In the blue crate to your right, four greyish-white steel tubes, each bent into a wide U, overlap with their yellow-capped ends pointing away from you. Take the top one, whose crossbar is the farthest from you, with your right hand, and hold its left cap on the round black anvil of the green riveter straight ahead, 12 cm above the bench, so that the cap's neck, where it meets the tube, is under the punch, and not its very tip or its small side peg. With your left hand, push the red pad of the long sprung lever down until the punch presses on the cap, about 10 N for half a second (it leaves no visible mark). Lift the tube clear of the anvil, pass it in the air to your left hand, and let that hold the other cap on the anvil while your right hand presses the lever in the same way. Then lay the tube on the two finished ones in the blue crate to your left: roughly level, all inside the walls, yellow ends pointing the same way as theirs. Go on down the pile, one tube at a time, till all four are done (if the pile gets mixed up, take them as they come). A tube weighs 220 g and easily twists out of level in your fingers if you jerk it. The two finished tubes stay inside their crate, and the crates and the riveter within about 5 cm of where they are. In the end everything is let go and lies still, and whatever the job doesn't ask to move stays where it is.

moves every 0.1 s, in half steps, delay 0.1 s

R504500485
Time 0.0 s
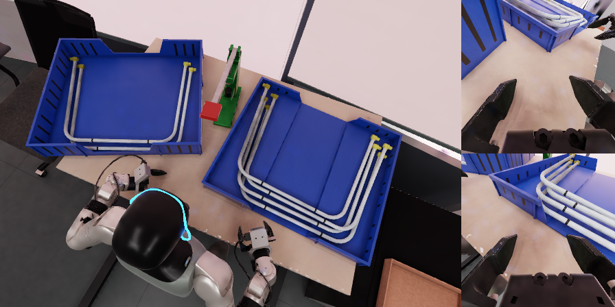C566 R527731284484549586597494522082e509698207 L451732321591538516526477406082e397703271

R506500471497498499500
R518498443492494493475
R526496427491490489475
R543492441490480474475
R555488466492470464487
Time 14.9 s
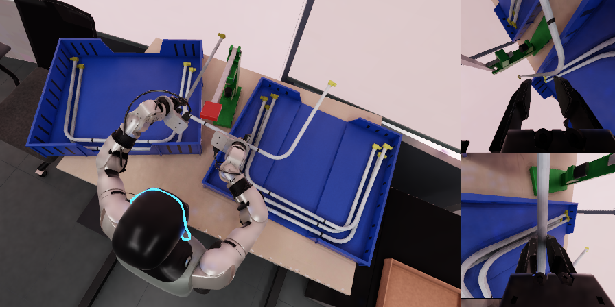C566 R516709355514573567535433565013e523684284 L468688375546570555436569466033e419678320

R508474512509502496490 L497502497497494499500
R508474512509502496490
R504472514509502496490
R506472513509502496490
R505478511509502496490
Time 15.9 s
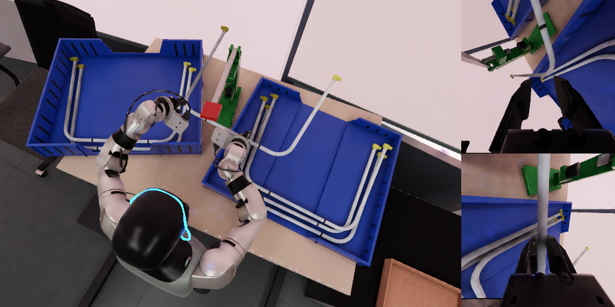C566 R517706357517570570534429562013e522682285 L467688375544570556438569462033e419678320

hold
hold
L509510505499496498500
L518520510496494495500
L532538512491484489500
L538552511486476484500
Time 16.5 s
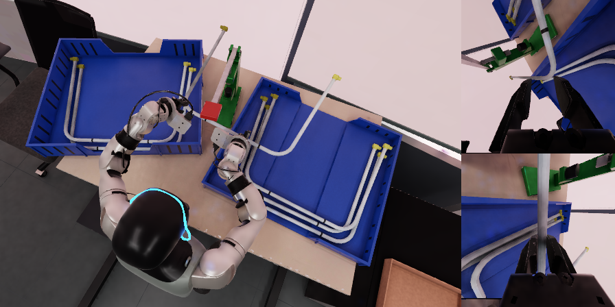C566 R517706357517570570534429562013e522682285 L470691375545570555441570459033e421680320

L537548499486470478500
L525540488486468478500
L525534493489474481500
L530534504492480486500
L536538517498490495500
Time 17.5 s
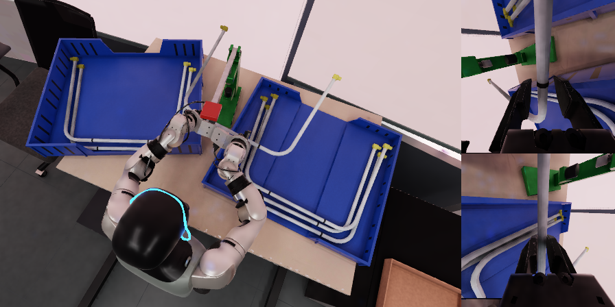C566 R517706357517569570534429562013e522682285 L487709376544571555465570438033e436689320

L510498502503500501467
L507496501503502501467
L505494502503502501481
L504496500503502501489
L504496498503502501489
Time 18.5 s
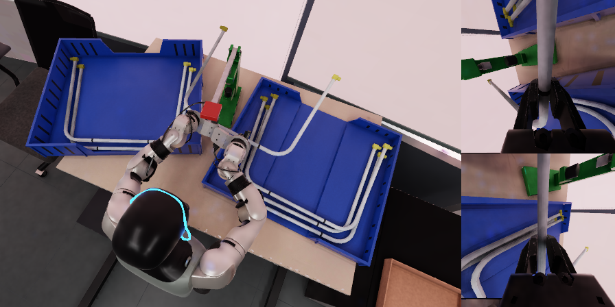C566 R517706357517569570534429562015e522682285 L488710377543570556466571438012e437689320

R500502500498500501512 L504498498
R497504499 L503494503
R497504499 L502494504
R497504497 L501496502
R497504497 L501496502
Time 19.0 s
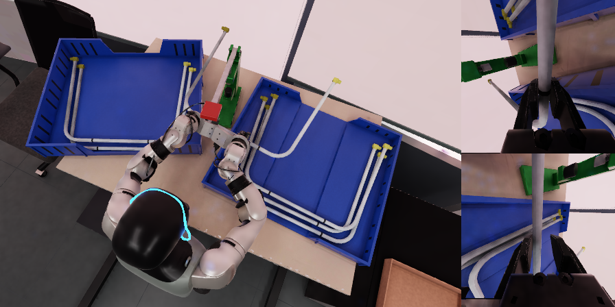C566 R518706357518569570534429561029e522682285 L488710377543571556464570439012e437689320

R493496490 L501496502
R492488482
R492468462500498500500 L498496501
R494452443500498500500 L496498502
R501432429509486500500 L481498498
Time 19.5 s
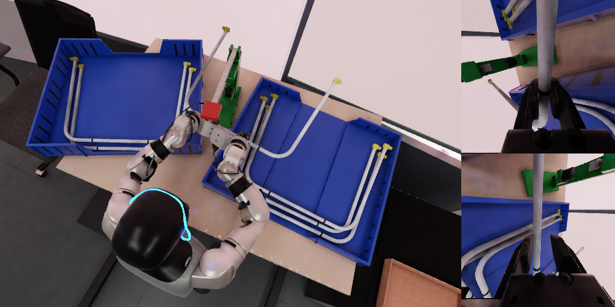C566 R517701353517569570534429562029e525680284 L488710377544571556464571439012e437689320

R507424424514474502500 L464498494
R500408443521466503500 L438498489498498501490
R482398466522460505500 L425496484
R456384505519468507479 L401494479498498501490
R441380529514476507479 L388490476498498501490
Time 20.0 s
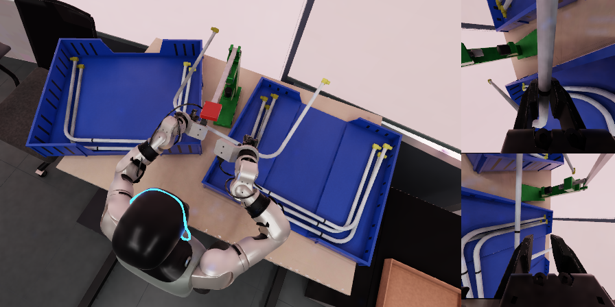C566 R517680342502558582523420556023e535674274 L475710375541572556464570438012e426691318

R430382545510484508488 L379486471
R436396547504488509500 L377484472497500499490
R436426542501492508496 L377482472
R435456536500492504500 L377480477500500496490
R446496522498496501500 L381478480500500496490
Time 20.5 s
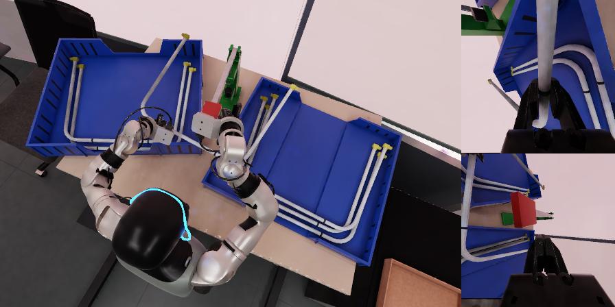C566 R499653351487547587518415549000e525660284 L446711369537575554463566435012e405688308

R454514514498498496500 L382474483501500497490
R473520508 L381474480503498497490
R486516504 L379474476503496497490
R498512501 L393472472505496496490
R501510502 L404470469505496498490
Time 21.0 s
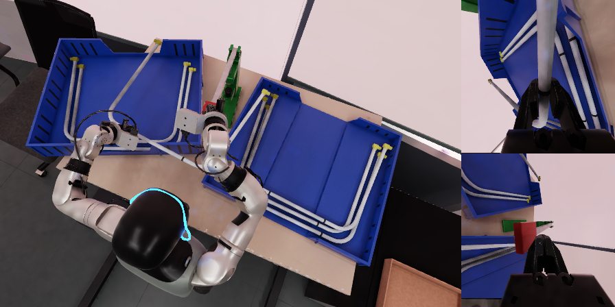C566 R490653353485547587516414549000e519658288 L419710362536577553463564433013e393683294

R503508503 L424478464504494498490
R503508503 L439482466502494499490
R503508503 L462484474
R503508503 L476490480
R503508503 L488496488
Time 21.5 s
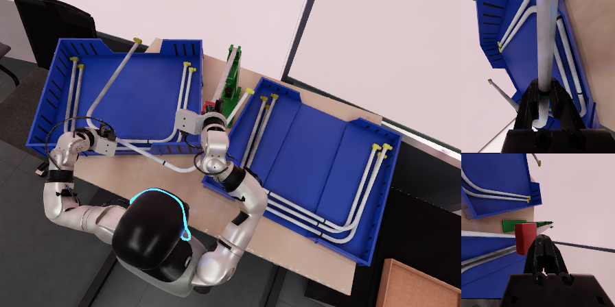C566 R490653353485547587515414549000e519658288 L406706356535575556465566434013e390683287

R503506501 L492498493
R503504501 L495500494
L493502494
L493502494
L493504494
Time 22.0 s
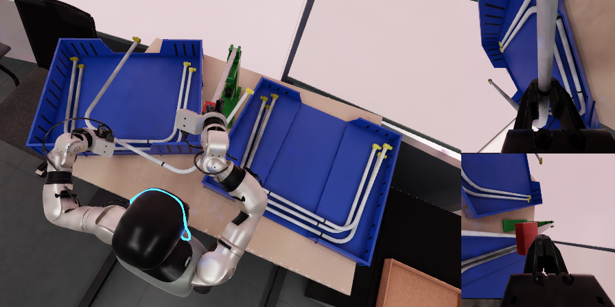C566 R490654353486548587516415550000e519659288 L405706355535575557465566434013e390684286

L494502496
hold
hold
hold
hold
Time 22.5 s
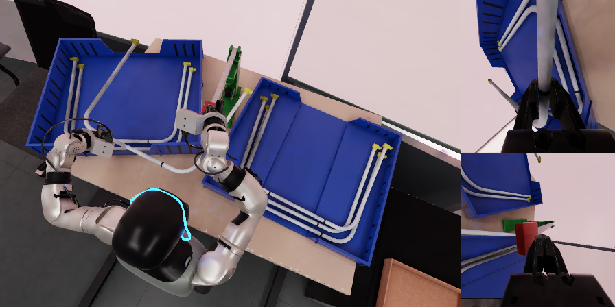C566 R490654353486548587516415550000e519659288 L404706355535575556466566433013e389683286

hold
L503502501
L506506499500498500490
L503512501500496500490
L501520502502496499490
L483522506
L471516509
L455510512
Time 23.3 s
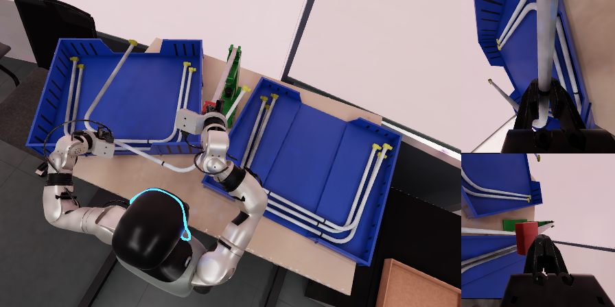C566 R490654353486548587516415550000e519659288 L403708355534574557468567433013e390684286

L446508511
R500506500 L447510509
R503514501 L451516507
R504536500 L464522503496500500490
R504552498500500500500 L475526498
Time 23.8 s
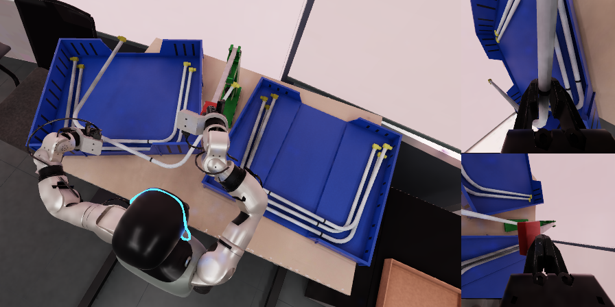C566 R491657354486549586516415551000e519661288 L393709359534573559469568434013e391681291

R502572495 L487526495
R499588489 L494522496
R498596490 L499512498
R497594493 L502506499
R497582497 L502504499
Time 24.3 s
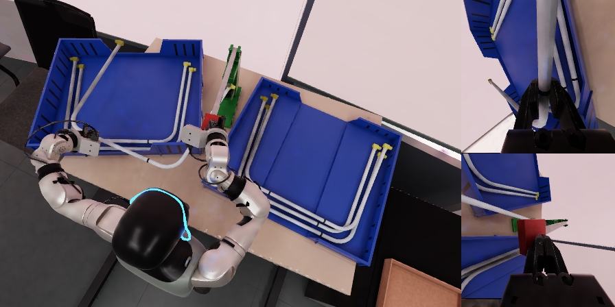C566 R492675353486549586517416551000e522673287 L390712358534574558470567432013e392681294

R496574500 L502504499
R495558502 L502504499
R495548502 L502504499
R495546498493498499500 L502504499
R495550494489498501500
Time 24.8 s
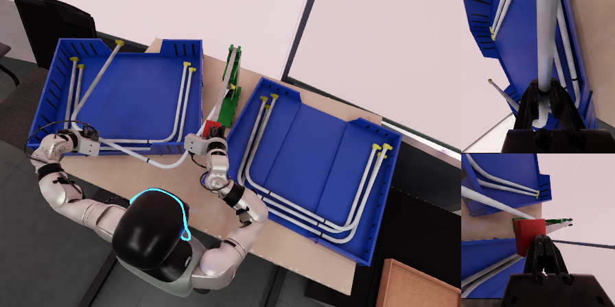C566 R492685354487542590517412544000e523683284 L390712359534574558470567432013e392681294

R496548491485498500500
R496546491483498501500
R497546488481498502500
R497546488481498502500
R497546488481498502500
R497546488481498502500
R497546488481498502500
R497548488481498502500
R497548488481498502500
R497548488481498502500
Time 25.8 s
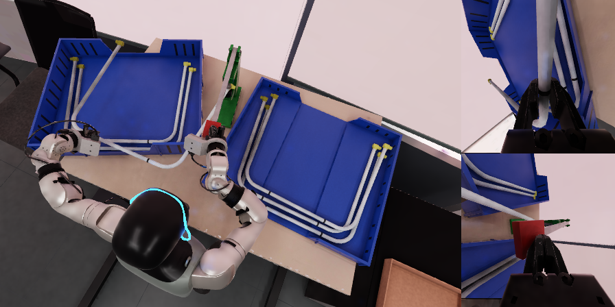C566 R492685355487539591516410541000e523684284 L390713359534574557469567432012e392680294

R497534488479500503500
R496520486479498503500
R495486485478498501500 L502498499
R495448485483498501500 L502496499
R501404493490500502500 L499492498
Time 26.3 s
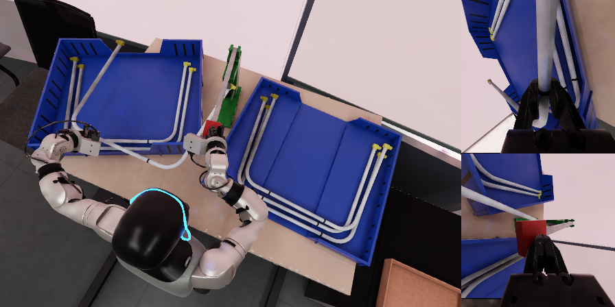C566 R491683353487547587515414549000e523680285 L391713358535575557468566432012e392680294

R504380498495502502500 L490488498500492500490
R511376495495502509500 L481482493501488497490
R520378491495502513500 L481474491506486495490
R539402475498504521517 L475476485507480492490
R555422462500506524517 L475474483507474492490
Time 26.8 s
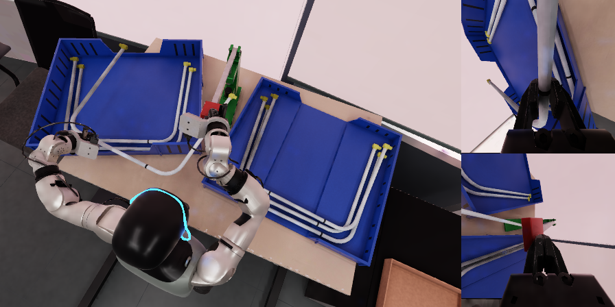C566 R493655352486547587520415549003e522662287 L390712354532578554464563431012e390680290

R573476443500504520513 L476470487509468491490
R577518432500500513500 L479466492511462491490
R581564426497498503500 L481468506513458490490
R577582423499496498500e574572402 L483470516513456490490
R579590422499494494500e562576386 L483478530511458491487
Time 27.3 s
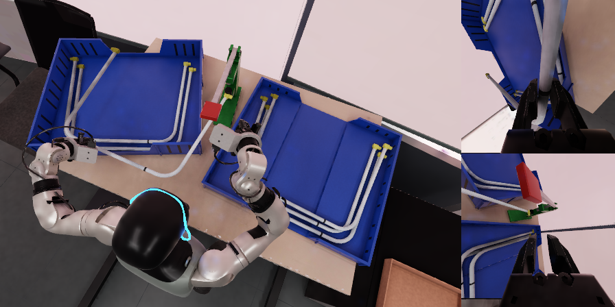C566 R514659340487549586533420550018e534667274 L388709350524577559476564427015e388683281

R575588424499492494500 L484482538512462492486
R573582429501490493500 L487488548512464492484
R580574429505492491500 L487492554512464492483
R583570431507492490506 L479502551508464494483
R588568433507494490506 L470514540505462496482
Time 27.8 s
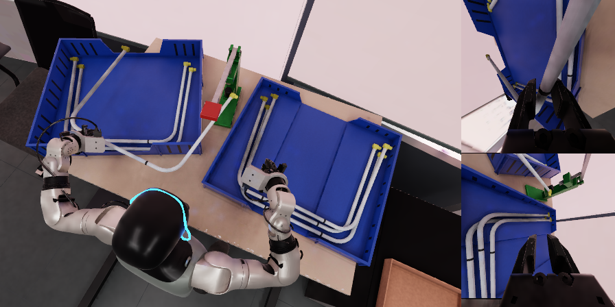C566 R535686322488556582531424556019e541685247 L390708358516573566490568427020e389685284

R594570435507496490505 L468526530503464497490
R595578435505496491500 L469534523502468499490
R597584434500498491500 L473546512500476500490
R595590433496498491500 L475556503496480502482
R583584440485502491500 L477566497495482504484
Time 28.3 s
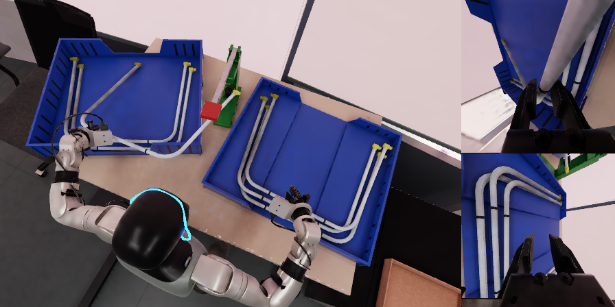C566 R557706307491557582528423557025e537692233 L390713365508572569499570428018e391688288

R570580446475506494500 L479574492494484505484
R548562461462512493500 L478576490493486503484
R537546470451520494500 L480572489493486503490e506514499
R528536479444524493500 L481566487493488503490
R526530484442526493500 L483560486492488501490
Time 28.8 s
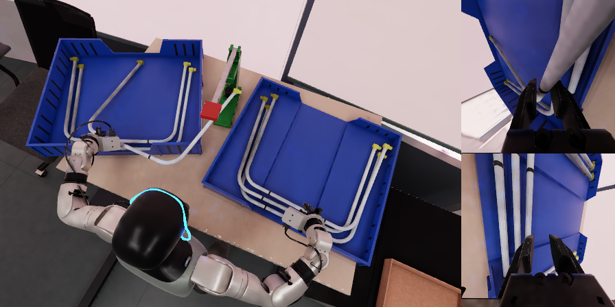C566 R570721298501576565531438572025e538690236 L390727365504572569498569428018e393692288

R525530482440526494500 L482546489494488501490
R525532478439528492500 L482540490496488500490
R521530475447524494500 L482532489496490500490
R517526475456520496500 L480524489496490500490
R509520481471512500500 L481516491496490502490
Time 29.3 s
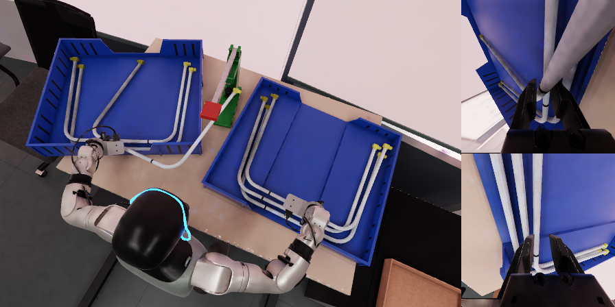C566 R575726296514595529542468585025e541687245 L391734365504573568499568427018e394694289

R505514487482506499500 L481514491496490502490
R500506491493502499500e504488498 L482514490496490500490
R498502496e505488496 L482514490496490500490
L482514490496490500490
L482514489496490500490
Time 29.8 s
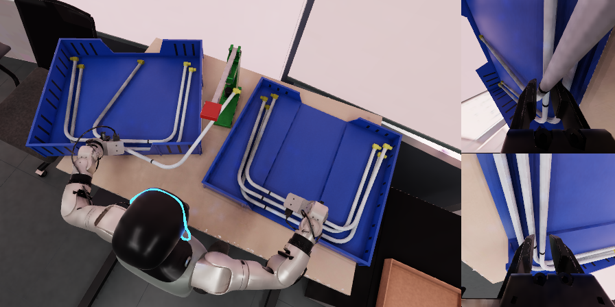C566 R576729294516597518546477586025e541686248 L391734365504573568499568427017e394694289

L482514489496490500490
L482514489496490500490
L482514489496490500490
L482514490496490500490
L483512492496490500490
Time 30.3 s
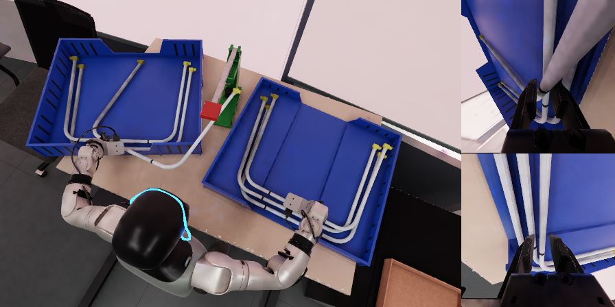C566 R576728294516597518545476586025e541685247 L391734365504573568499568427017e394694289

L485512491496490500490
L486510493496492500490
L489508494498494501490
L494504496498496501490
L497502499500498500490
L499502498500500500514
L501500497499502498509
L509500491496512495506
L520498486495522494500
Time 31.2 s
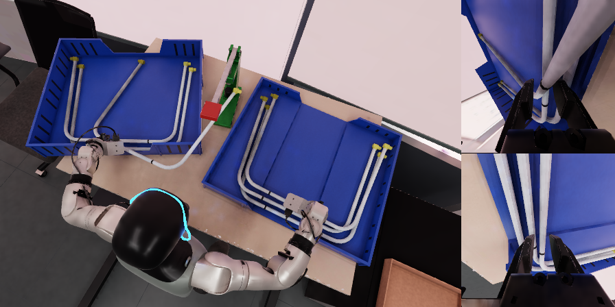C566 R576728294516597518545476586025e541685247 L391734364504573568499568427026e394694289

L526490486494532492500
L531486486495536489500
L535486484494536487500
L536488483493536485500
L535488484494534487500
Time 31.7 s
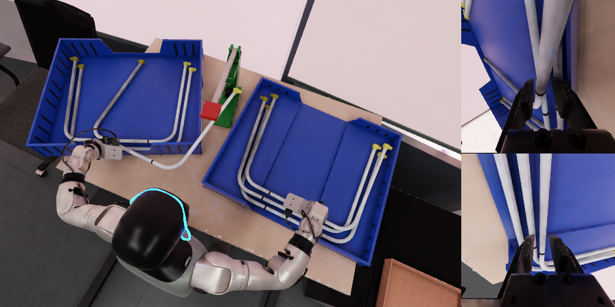C566 R576728294516597518545476586025e541685247 L397733361525576560486564425026e393691290

L530492484493532490500
L518494487495522494500
L509496491498512495500
L504498494
L503496501
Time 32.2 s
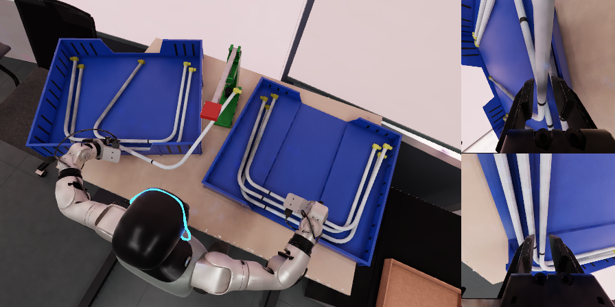C566 R576728294516597518545476586025e541685247 L401732358539576552476563426026e394689293

L502494504
L501496502
L501496502
L501496502
hold
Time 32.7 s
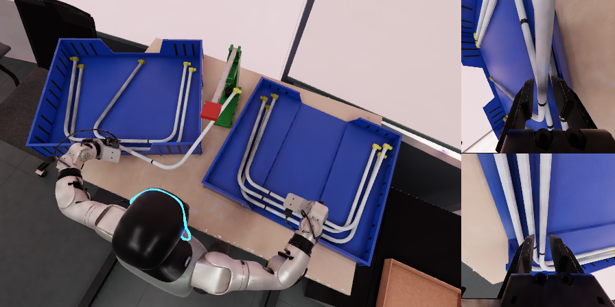C566 R576728294516597518545476586025e541685247 L402732358540576552477563426026e394689293

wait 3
L501502502
L502502504503502501500
L502504505503502501474
L502508505503504501474
L504506505502502499488
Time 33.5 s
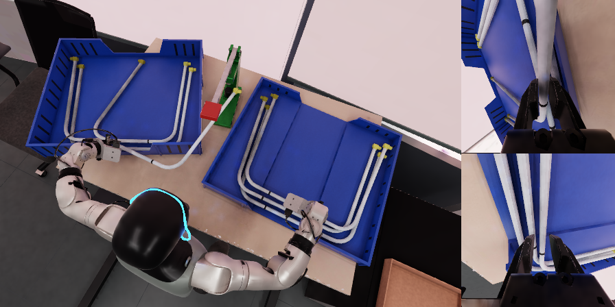C566 R576728294516597518545476586025e541685247 L402732359540575553476564427012e394689294

L503506501502502499489
L502506499500502500489
L502504499
L503498497
L503494497
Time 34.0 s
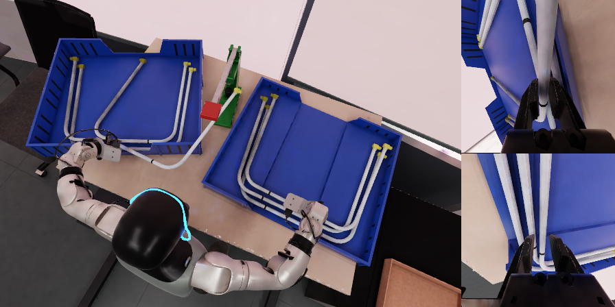C566 R576728294516597518545476586025e541685247 L402732360541574553476565428012e395689295

L501482493
L501470493503502501490
L496454486506500504490
L496442486510500507490
L493428484515500509490
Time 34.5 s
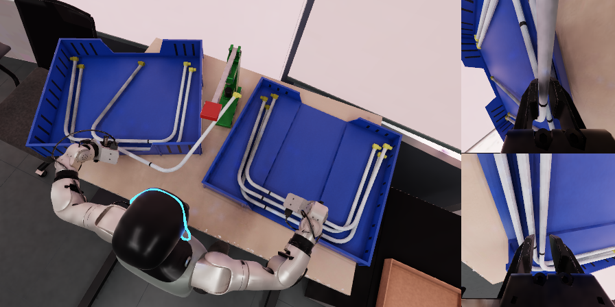C566 R576728294516597518545476586025e541685247 L400729355538577551474562426012e392687290

L490420483518500510490
L488414483522500510490
L486410484524498509490
L488420488523498507490
L487430491519498507490
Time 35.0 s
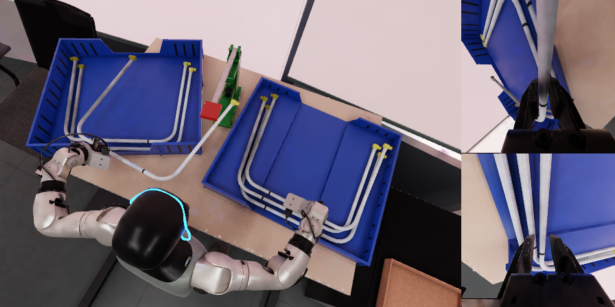C566 R576728294516597518545476586025e541685247 L396717348529578556466563430012e387681278

L492448497514498502490
L494464501511498499490
L497478503510498498490
L495486504507498497490
L496490502505498498490
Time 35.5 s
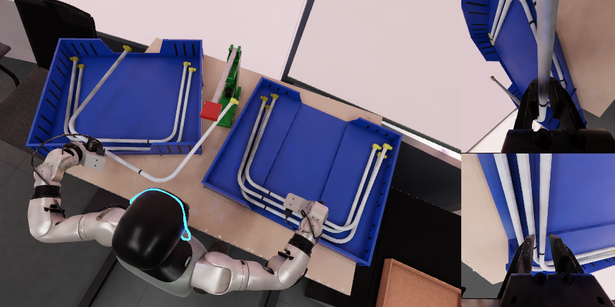C566 R576728294516597518545476586025e541685247 L396710346527575560463565434012e387679275

L495490502505496498490
L495490504505496498490
L495492504505496498490
L499494503
L499496503
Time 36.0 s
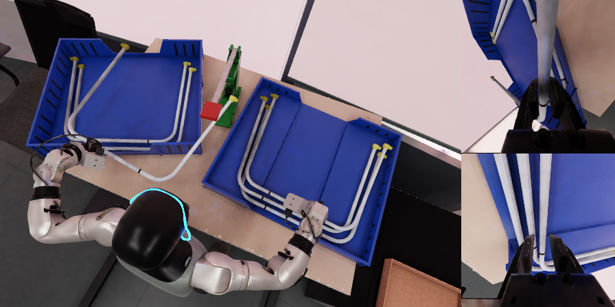C566 R576728294516597518545476586025e541685247 L395709346527574562464567435012e387680274

hold
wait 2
L497500497
L492498493500498500490
L484496483500492500490
L479494479500488500490
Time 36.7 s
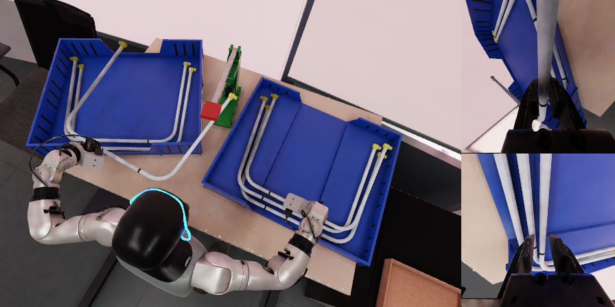C566 R576728294516597518545476586025e541685247 L394708346526573563466568435012e387680273

L473492475500484500490
L471488476500482500490
L472488482500480500490
L477490488500478500490
L486492504502478499490
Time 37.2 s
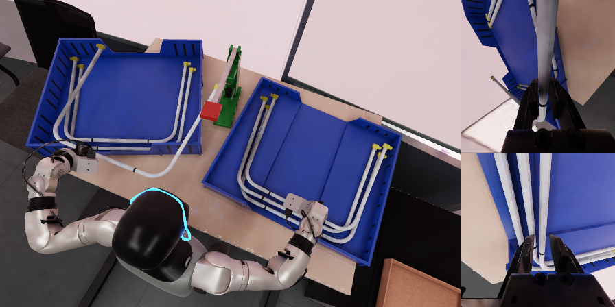C566 R576728294516597518545476586025e541685247 L388707341518573566475568431012e387681268

L492496517500478500490
L499500531500478500490
L502504539498478501490
L506506543496478502490
L506508543497478503490
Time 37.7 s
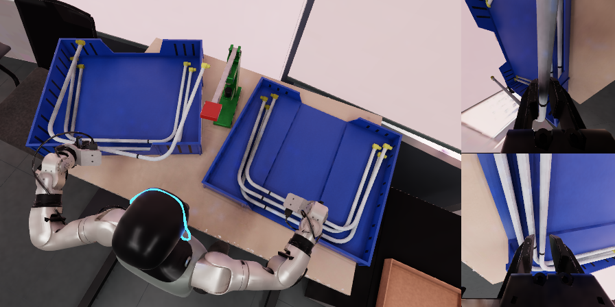C566 R576728294516597518545476586025e541685247 L388705347508572569487570429012e387681271

L509508544497478503490
L511508548497478503490
L512508550499478503490
L510510546499478503490
L504520538497480503490
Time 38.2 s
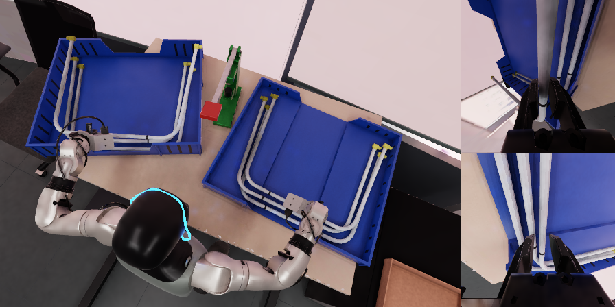C566 R576728294516597518545476586025e541685247 L392706358499572570499569428012e388680282

L504528533495484504490
L504542523495490504490
L503550516495492504490
L501562506494496505490
L502568504494498505490
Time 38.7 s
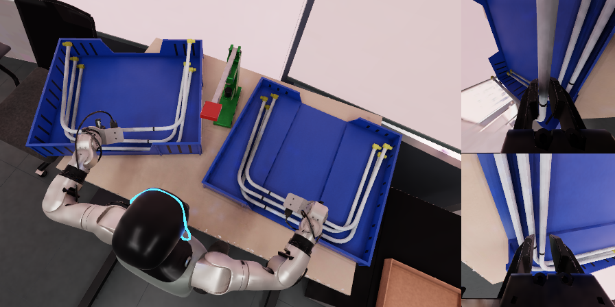C566 R576728294516597518545476586025e541685247 L394713364492574567506568427012e390681289

L500572500494500505490
L499566503497502508490
L499558503497502508490
L500552504497504508490
L500542504499502507490
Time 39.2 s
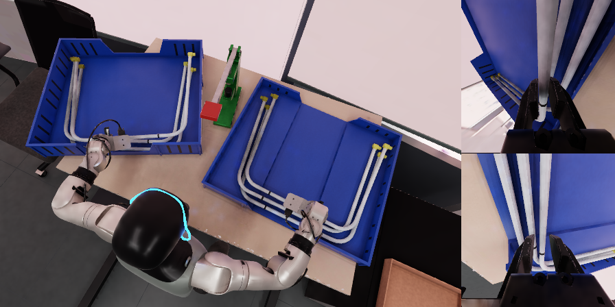C566 R576728294516597518545476586025e541685247 L395729364491577564508564424012e392687291

L500534504501502508490
L500520504501504508490
L501512506503504507490
L502506504502504505490
L502502504
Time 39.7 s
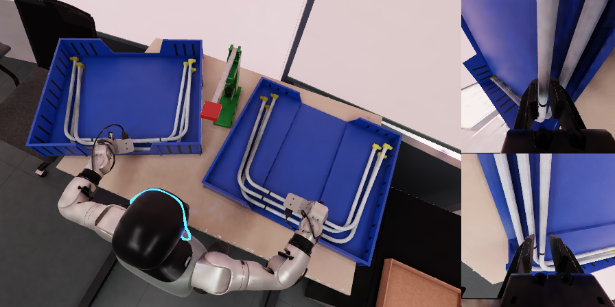C566 R576728294516597518545476586025e541685247 L394736364490576564507564424013e394690292

hold
hold
hold
hold
hold
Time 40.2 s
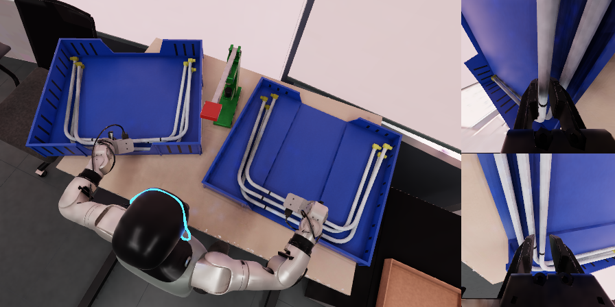C566 R576728294516597518545476586025e541685247 L394736364490576564507565424013e394691292

hold
hold
hold
hold
R501506502
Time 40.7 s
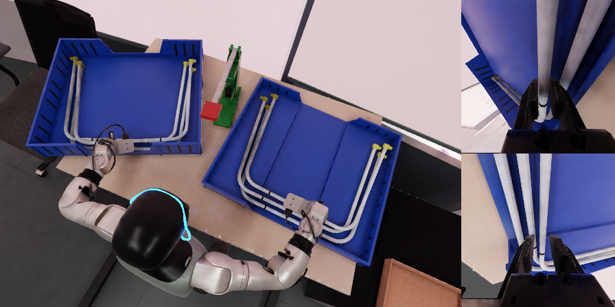C566 R576728294516597518545476586025e541685248 L394736365489576565505565424013e394691292

R502512504
R502524510 L504500498497500499514
R502532514 L503498497497500499512
R505534515 L505486487500500500508
R508532514 L505472478
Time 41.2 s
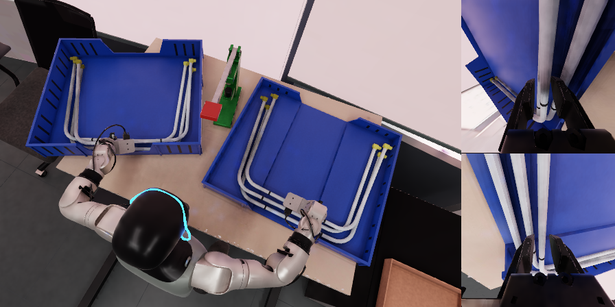C566 R577732295516597519546476585025e541687250 L395736364490576564504564424023e394690292

R509528516 L519452469502502499500
R511524515 L533436467503506497500
R508520512 L562426481507522492500
R504516509 L583422499512536488500
R501510506498498501484 L611426522517556484494
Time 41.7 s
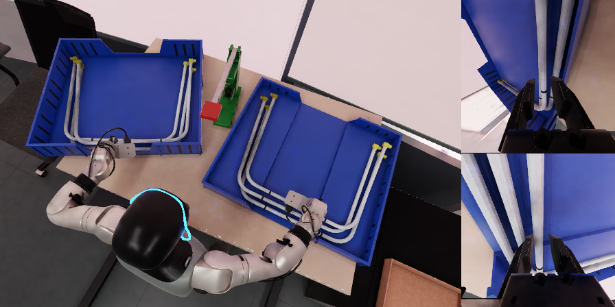C566 R579737298516597519547476585025e540687256 L403726358497576565498565424023e391685287

R498506505498498501484 L627430532519568483493
R496500506502496499491 L636434537519576483492
R494498507504496500495 L634438538517576484495
R495492509513496499495 L629436527511568486495
R494486511521494502495 L620434518506558489500
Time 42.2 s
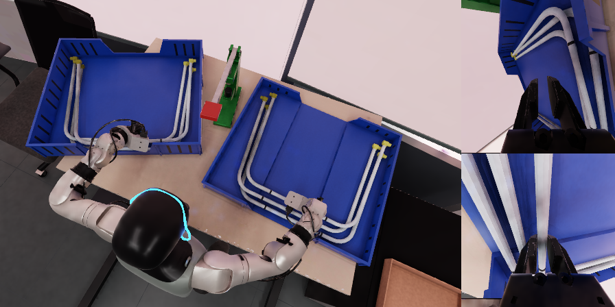C566 R579737298516597519545475586014e540687256 L432708366542562566470578446012e393682295

R496480515533492500504 L607420504501542493500
R497474517541490499500 L597408495498530496500
R498470521548490498500 L589396488497518499500
R499468527552488498500 L587388489497512497500
R499470527549490497500 L588388486495512498500
